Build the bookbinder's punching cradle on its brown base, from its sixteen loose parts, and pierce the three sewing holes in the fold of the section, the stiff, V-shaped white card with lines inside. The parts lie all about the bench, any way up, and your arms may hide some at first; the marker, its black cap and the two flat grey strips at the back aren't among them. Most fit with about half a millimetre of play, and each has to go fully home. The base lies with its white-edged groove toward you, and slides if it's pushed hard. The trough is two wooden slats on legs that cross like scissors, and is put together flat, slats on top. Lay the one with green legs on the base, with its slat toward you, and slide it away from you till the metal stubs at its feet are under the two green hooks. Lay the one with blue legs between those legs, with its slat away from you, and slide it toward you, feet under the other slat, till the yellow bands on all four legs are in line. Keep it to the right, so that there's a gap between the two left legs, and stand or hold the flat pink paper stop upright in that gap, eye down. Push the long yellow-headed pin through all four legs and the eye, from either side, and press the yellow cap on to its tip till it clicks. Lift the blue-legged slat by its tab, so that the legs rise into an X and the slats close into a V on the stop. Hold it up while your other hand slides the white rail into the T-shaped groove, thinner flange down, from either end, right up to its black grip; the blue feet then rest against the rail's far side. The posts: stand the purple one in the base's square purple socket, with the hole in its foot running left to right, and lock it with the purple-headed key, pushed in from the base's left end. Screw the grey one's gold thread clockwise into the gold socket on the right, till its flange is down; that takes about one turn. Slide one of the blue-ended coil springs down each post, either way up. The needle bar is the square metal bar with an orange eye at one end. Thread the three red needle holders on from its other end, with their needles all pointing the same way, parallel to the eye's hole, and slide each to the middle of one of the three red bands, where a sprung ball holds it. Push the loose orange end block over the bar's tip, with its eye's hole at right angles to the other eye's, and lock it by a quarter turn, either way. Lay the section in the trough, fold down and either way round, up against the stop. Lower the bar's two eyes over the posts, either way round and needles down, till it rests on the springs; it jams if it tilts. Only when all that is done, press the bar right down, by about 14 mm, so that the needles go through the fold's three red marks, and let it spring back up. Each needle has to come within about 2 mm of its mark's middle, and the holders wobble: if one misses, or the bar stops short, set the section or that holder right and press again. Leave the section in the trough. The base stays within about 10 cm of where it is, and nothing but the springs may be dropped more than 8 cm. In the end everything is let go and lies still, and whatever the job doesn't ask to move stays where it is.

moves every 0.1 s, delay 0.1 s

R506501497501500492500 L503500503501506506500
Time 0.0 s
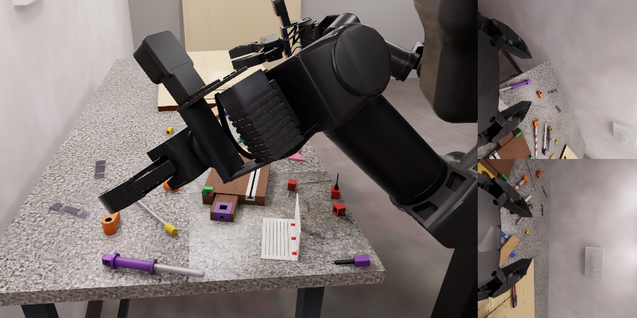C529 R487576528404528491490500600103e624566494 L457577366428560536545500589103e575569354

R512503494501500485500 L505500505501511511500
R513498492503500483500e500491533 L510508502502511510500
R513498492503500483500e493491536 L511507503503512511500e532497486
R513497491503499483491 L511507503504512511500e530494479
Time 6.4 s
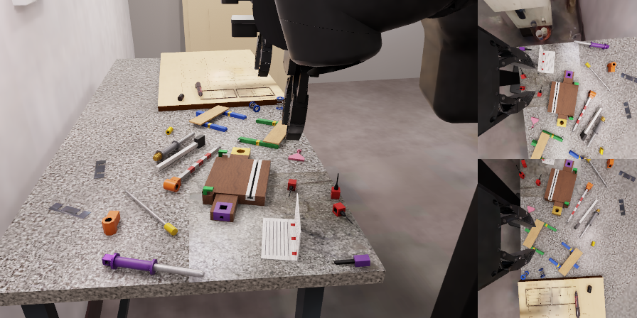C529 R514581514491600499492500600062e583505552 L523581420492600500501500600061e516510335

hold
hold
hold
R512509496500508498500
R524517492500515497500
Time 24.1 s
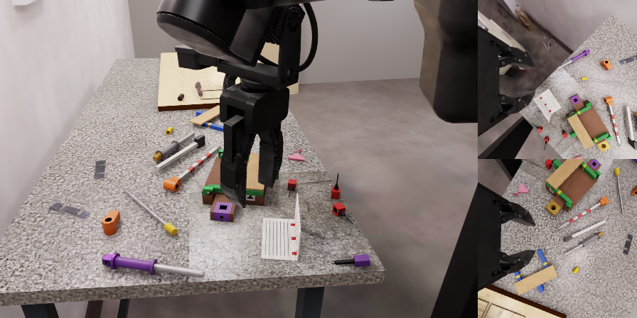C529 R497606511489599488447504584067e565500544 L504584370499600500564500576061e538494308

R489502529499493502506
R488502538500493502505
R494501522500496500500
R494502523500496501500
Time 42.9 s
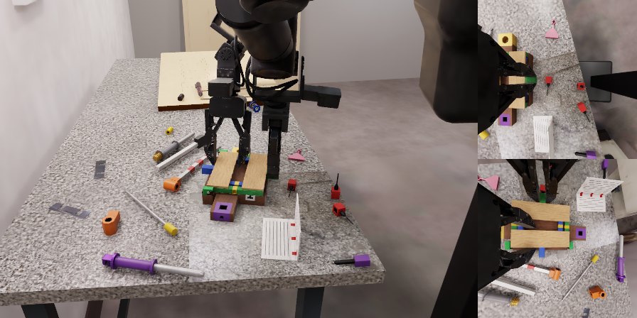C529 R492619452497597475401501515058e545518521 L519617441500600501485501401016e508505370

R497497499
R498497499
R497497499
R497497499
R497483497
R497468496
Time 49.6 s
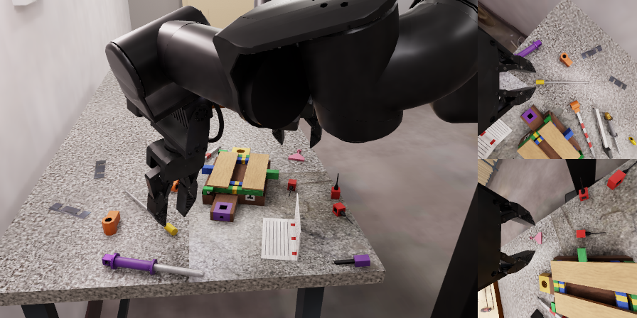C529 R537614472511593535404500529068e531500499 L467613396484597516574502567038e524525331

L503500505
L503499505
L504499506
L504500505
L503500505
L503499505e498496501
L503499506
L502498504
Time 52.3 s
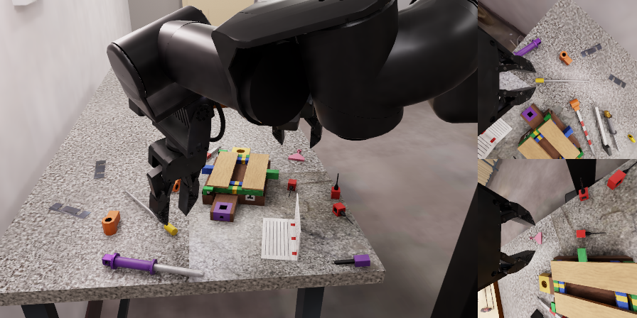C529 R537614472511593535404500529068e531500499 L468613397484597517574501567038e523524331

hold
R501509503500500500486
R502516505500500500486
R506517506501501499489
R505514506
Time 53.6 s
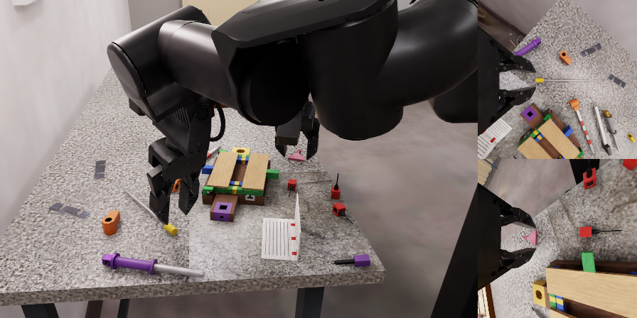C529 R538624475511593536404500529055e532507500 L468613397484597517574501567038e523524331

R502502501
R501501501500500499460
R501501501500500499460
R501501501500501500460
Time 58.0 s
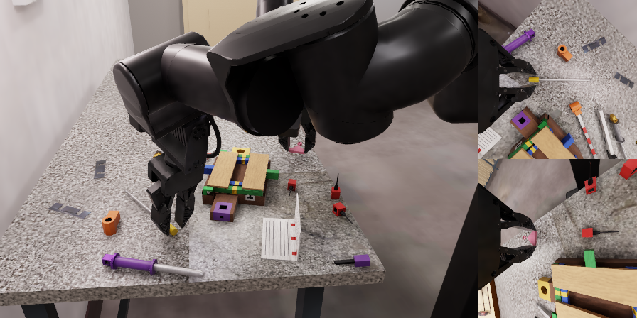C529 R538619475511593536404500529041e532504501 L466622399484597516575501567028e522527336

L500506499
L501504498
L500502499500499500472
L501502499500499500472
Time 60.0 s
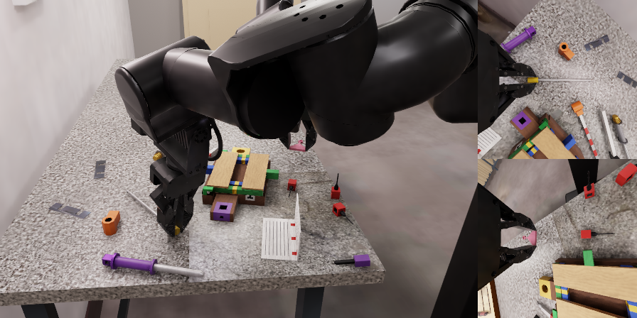C529 R537614474511594533404501529041e532501504 L468622399485598516575500567014e523527335

R484478485487499504490 L499461496
R488484487487499503490e511482525 L501461492
R493490492492500502490e505481511 L499475495
R491490493493499502490 L502477492501506502490
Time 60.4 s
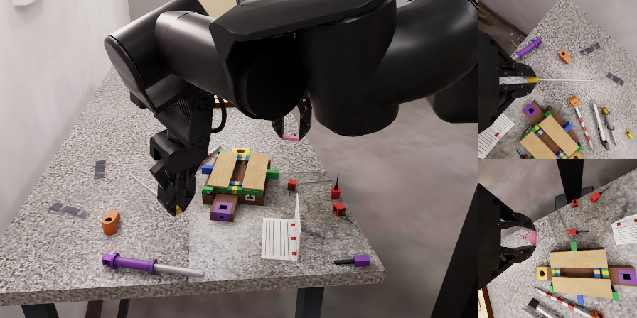C529 R532605467507598516404502528041e536494514 L469609397485597516574500567014e523523331

R488489489489499503490 L509473487500511501490e503474480
R488488487488500503490 L507471485500511501490e503471480
R487488485486499503490 L505475483500513502490
R484487481483499504490 L509479482500517502490
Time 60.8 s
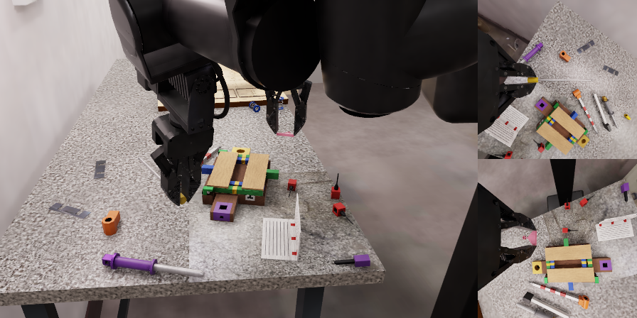C529 R527601463503600501403503526041e541491521 L473600393488597520584499555014e525515324

R483487480481500505490 L513486481500519501490
R483488481481499504490 L513490481500519501490
R485491482482499503490 L514498480500518501490
R486493482482499504490 L513502481501518501490
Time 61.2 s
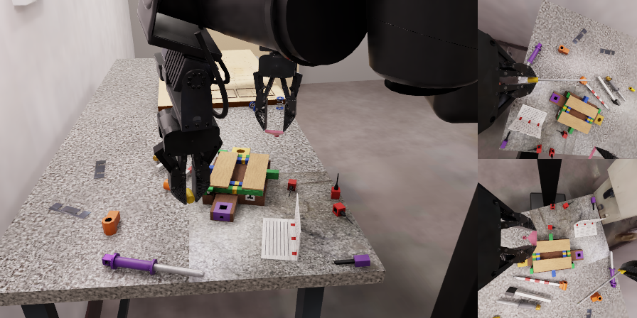C529 R519595454497597475403503523041e550492533 L478595386493597523595500530014e531508315

R487496482482499503490 L515510480500518500490
R487498483482500503490 L514515480500518500490
R486500484482500503490 L515523482500518500490
R488502485483500502490 L514529481500517500490
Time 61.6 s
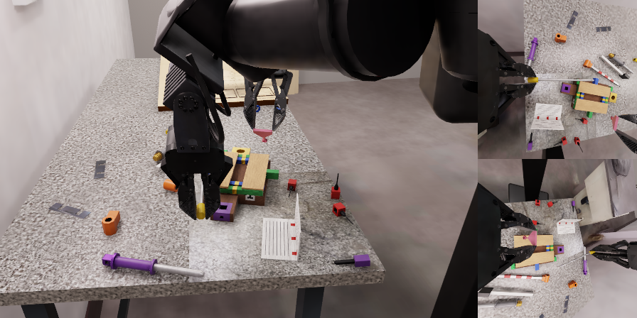C529 R512592445491586449402502520041e558496540 L484600380498597526600501502014e538505309

R493504492490500501490 L510522486500510499490
R495505494492500501490e507517503 L507525489500504499490
R492503490489499502490e507520502 L504530493500504500490
R491504489487500501490 L508538491499504499490
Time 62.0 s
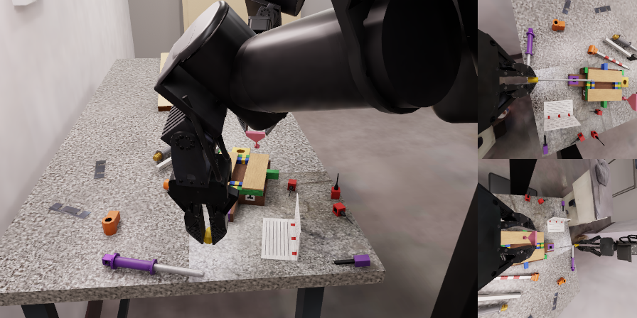C529 R508591441489575435402502518041e562503542 L487610375502596527599502488014e541507307

R495505495493500500490 L506523495
R493506493491500501490 L503508498
R487504485484499504490
R488513485482499503490 L498500500
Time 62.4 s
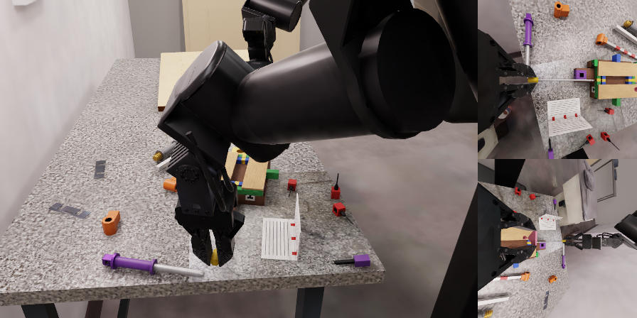C529 R504591436487563423402501517041e563509542 L489618373503597526599500485014e540509308

R491516486484499502490 L498500500
R495514491490500501490
R497514494494500500490
R497513495495499501490
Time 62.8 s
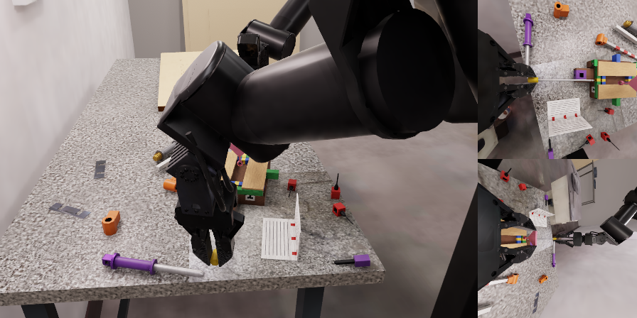C529 R500595432486546412401501516041e562520538 L489618373503597526599500485014e540510308

R499513495496499500490
R500511496497500500490
R499509496
R499509497497500500490
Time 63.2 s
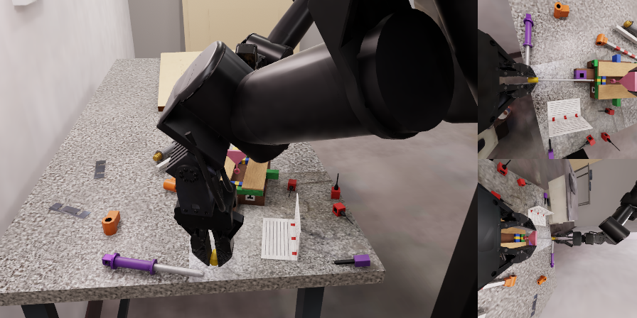C529 R498598430486541410401501516041e561525534 L489618373503597526599501485014e540510308

R499508496497499501490e502515493
R500509497497500500490
R500505497
R502504498
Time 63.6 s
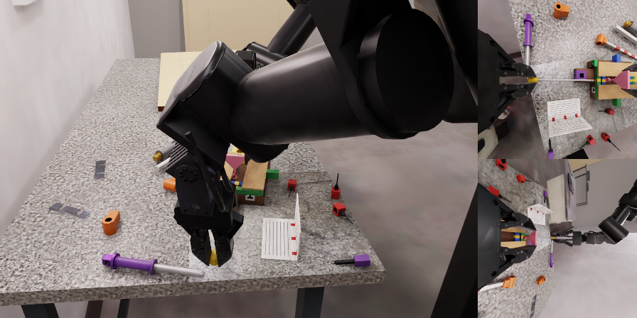C529 R497601429486538409401500516041e561529532 L489618373503597526599501485014e540510308

R501501498
hold
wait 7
R501503500
R501505501
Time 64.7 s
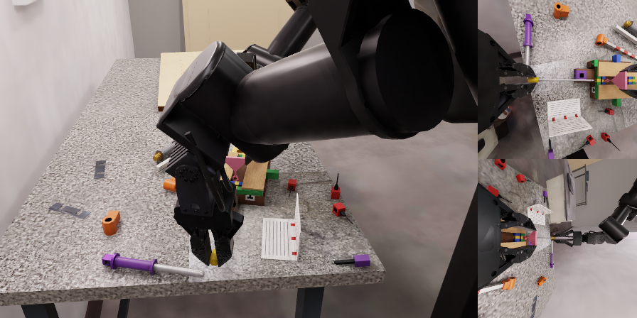C529 R498602429486537408401501516041e561530531 L489618373503597526599501485014e540510308

R501507501
R501507500500499500490
R501506500
R501504500
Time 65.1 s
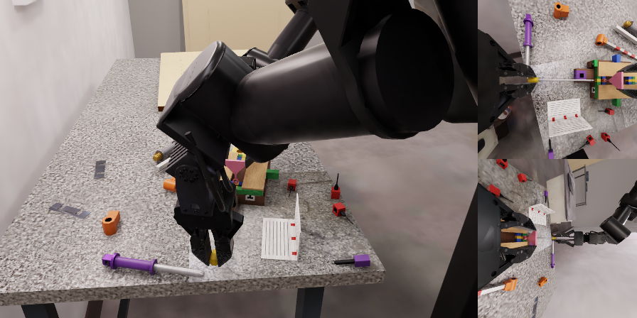C529 R498604429486537408401501515041e561532530 L489618373503597526599501485014e540510308

R501502500
R501502500
R500502500
hold
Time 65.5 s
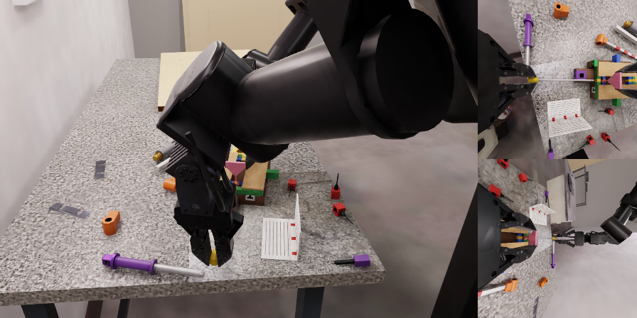C529 R498604429486537408401501515041e561532530 L489618373503597526599501485014e540510308

R500501499
R500501499
R501501498
hold
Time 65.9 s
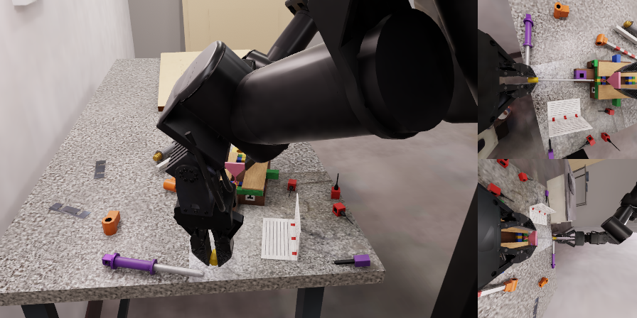C529 R498605429486537408401501515041e561533529 L489618373503597526599501485014e540510308

R501502500
R501502501
R501503501
R501504501
R501504501
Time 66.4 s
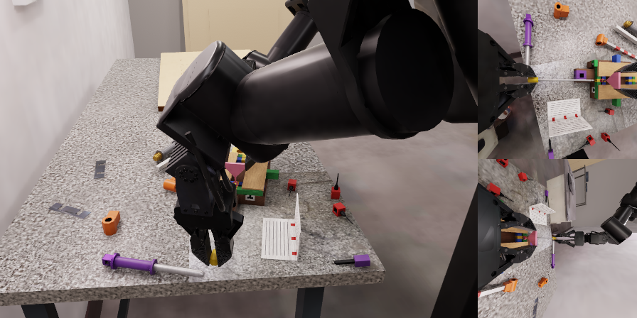C529 R498605428486536408401501515041e561533529 L489618373503597526599501485014e540510308

R501504501
R501503501
R501503501
R501504501
R501504501
R501503501
R502503502
R502504502
R502504501
R502503501
R502503502
R502504501
R502500503
R503496505
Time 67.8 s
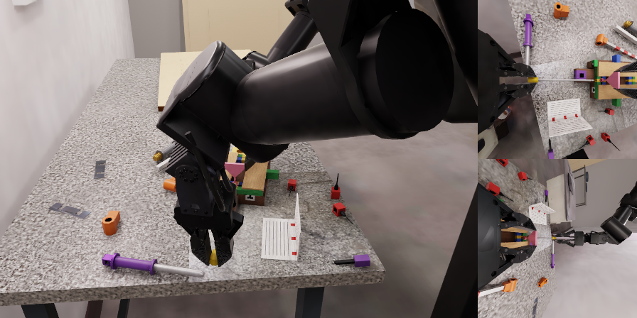C529 R498605428486536408401501515041e561533529 L489618373503597526599501485014e540510308

R502497504
R500498502
R500501501
R500502501
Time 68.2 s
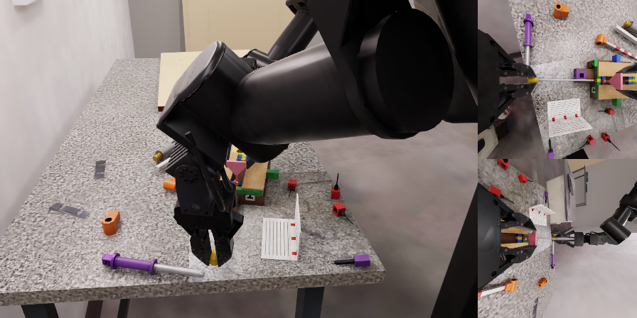C529 R498604429486536408401501515041e561532530 L489618373503597526599501485014e540510308

R500503501
R500503501
R501502500
R501502499
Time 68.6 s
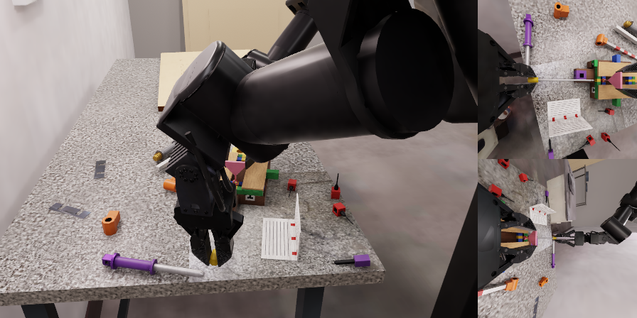C529 R498604429486537408401501515041e561532530 L489618373503597526599501485014e540510308

R501502499
R501502499
R501502499
R501501499
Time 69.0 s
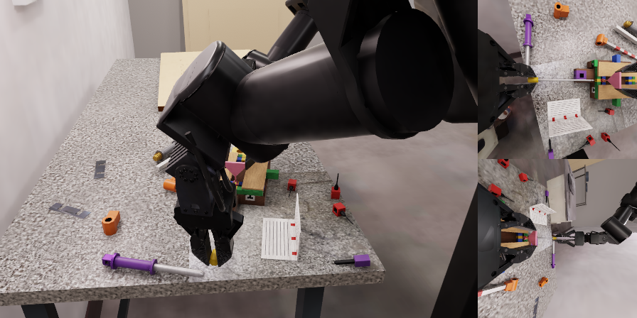C529 R498605429486537408401501515041e561533530 L489618373503597526599501485014e540510308

R501502499
R501502499
R501502499
R501502500
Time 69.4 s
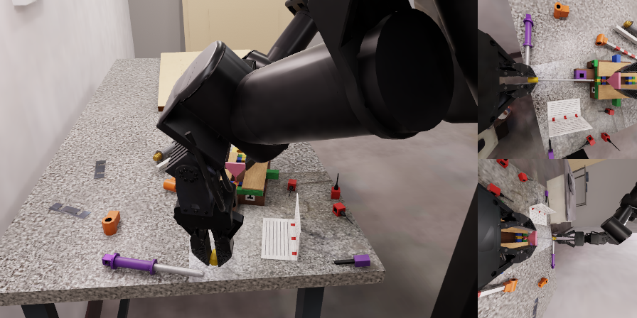C529 R498605428486536408401501515041e561533529 L489618373503597526599501485014e540510308

R501502501
R501502502
R501503502
R501504502
R501504501
R501504501
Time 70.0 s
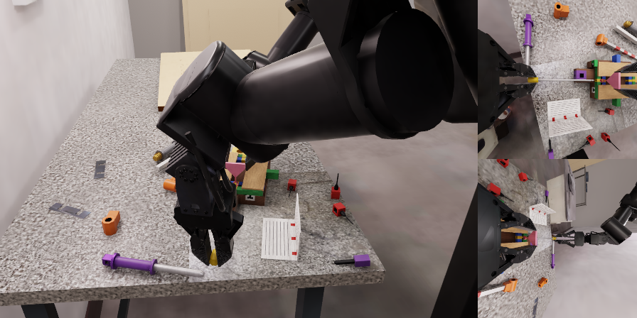C529 R498605429486536408401500515041e561533529 L489618373503597526599501485014e540510308

R501504502
R501504502
R501504502
R501504502
R501504502
R501504502
R501503502
R501503502
R501503501
R501503501
R501503501
R501500503
R501497505
R501497505
R500497503
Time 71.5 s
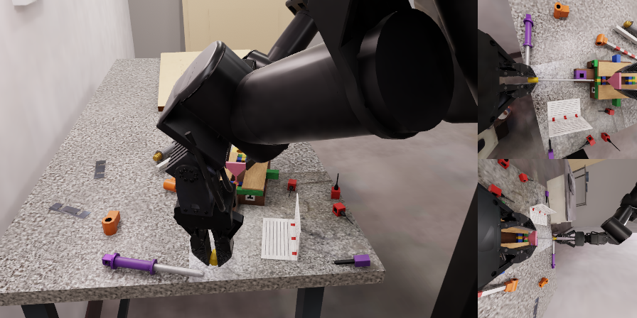C529 R498605429486537408401501515041e561533530 L489618373503597526599501485014e540510308

R500498500
R500499500
hold
R499499500
hold
R499500499
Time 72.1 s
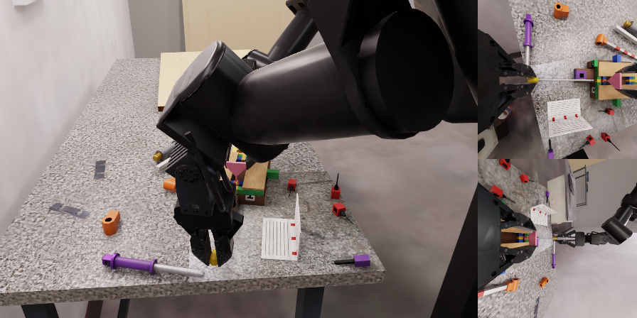C529 R498605430486537408401501515041e561532530 L489618373503597526599501485014e540510308

hold
hold
R500498498
R499498498
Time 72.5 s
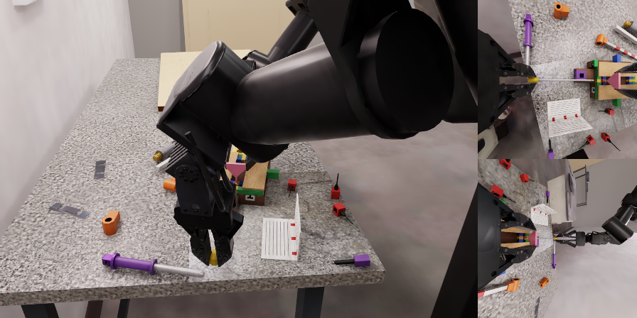C529 R498606430486537408401501515041e561533530 L489618373503597526599501485014e540510308

R499498498
R499498497
R500497497
R500497497
R500497497
R499497497
R500498498
R500498500
R500499500
hold
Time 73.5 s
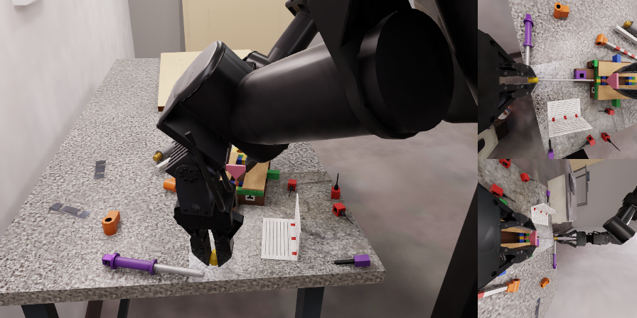C529 R498606429486538408401501515041e561533529 L489618373503597526599501485014e540510308

hold
R500498499
R500498499
R500498499
R500498499
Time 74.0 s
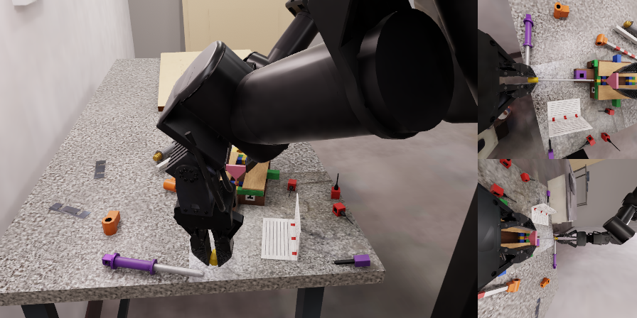C529 R498607429486537408401501515041e561533529 L489618373503597526599501485014e540510308

R499498499
R499498499
R500498499
R500497499
R500497499
R500497499
R499498499
R499498499
R499501500
R499504500
R500503499
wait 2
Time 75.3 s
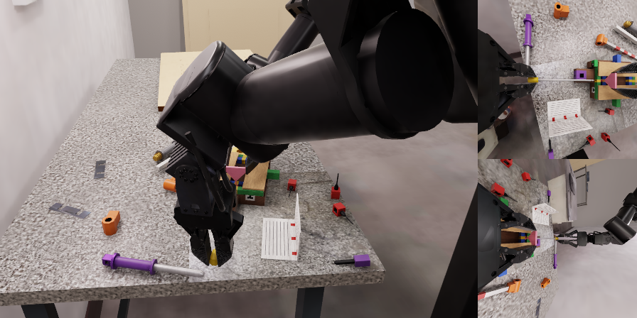C529 R498608429486537408401501515041e561534528 L489618373503597526599501485014e540510308

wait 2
L500499503
L501499506
L501499506
L501499504
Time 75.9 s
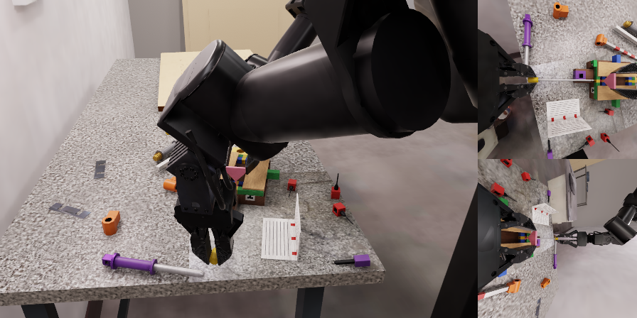C529 R498608429486537408401501515041e561534528 L489618374503597526599501485014e540510308

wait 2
L500500502
L500499504
L501499505
L501500505
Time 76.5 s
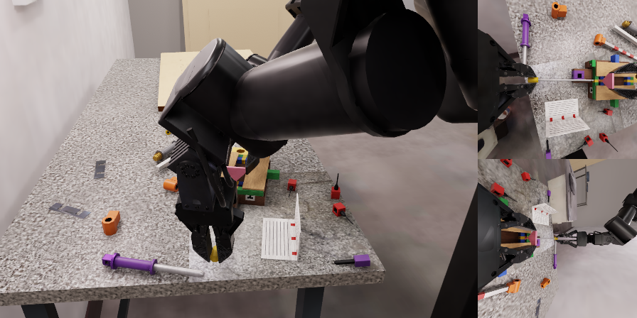C529 R498608429486537408401501515041e561534528 L489618376503597525599501485014e539510309

L501500506
L501499504
L500499503
hold
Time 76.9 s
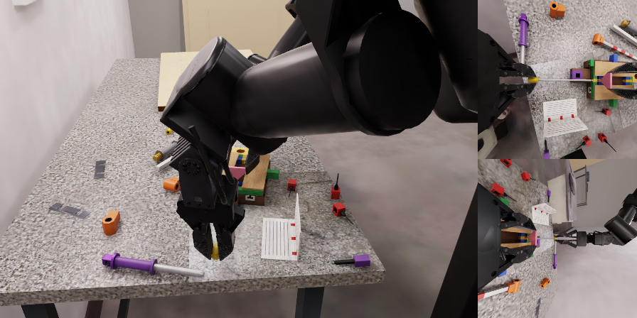C529 R498608429486537408401501515041e561534528 L489618377503597525599501485014e538510309

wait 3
L500500501
R501500500 L500500502
L501500504
L501500505
L501499504
L502499503
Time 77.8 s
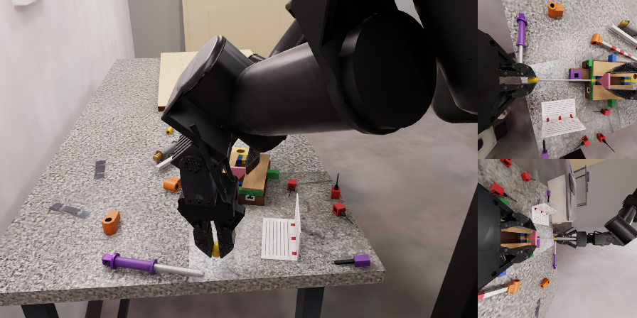C529 R498608429486537408401501515041e561534528 L490617378503597526599501485014e538510310

L501501503
L501502504
L500501504
L499500503
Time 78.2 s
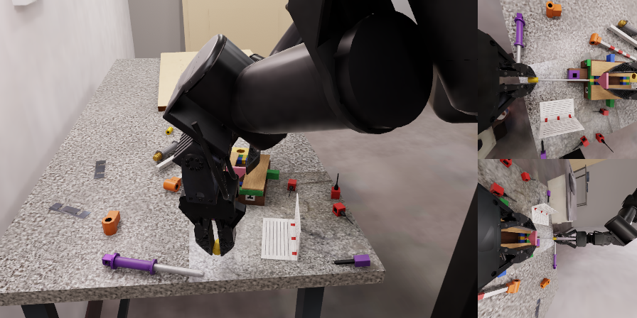C529 R498608429486537408401501515041e561534528 L490617380503597526599501485014e537511310

L499499503
L500498503
L501499503
L501499503
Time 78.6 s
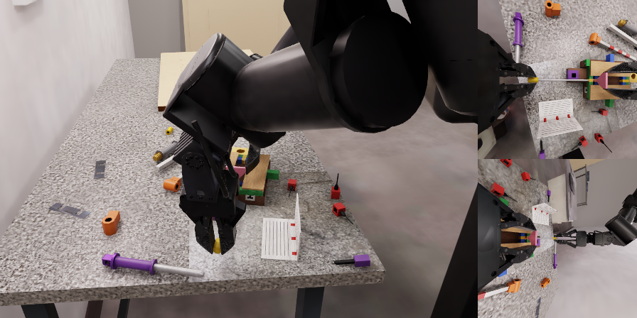C529 R498608429486537408401501515041e561534528 L490617381503597525599500485014e537511310

L501500504
L501501504
L500500504
L500500503
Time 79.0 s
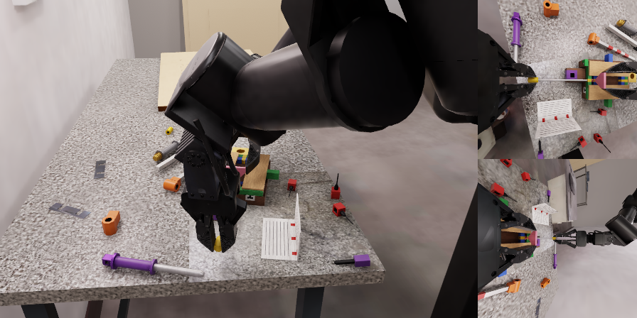C529 R498608429486537408401501515041e561534528 L490617382503597526599501485014e536511311

L500500502
hold
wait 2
R500500499500500501514
R500500499500500501511
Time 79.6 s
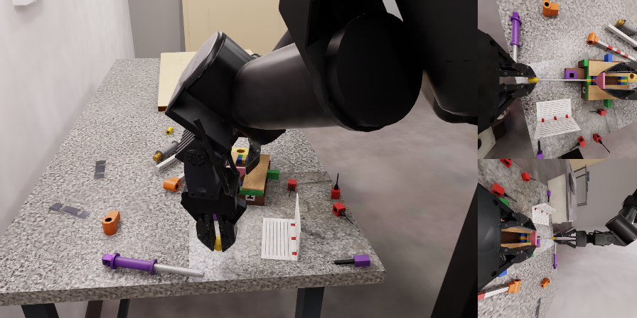C529 R498608429486537408401501515041e561534528 L490617382503597526599501485014e536511311

R500499500500500500509
R498500501
R498500502
R497500502
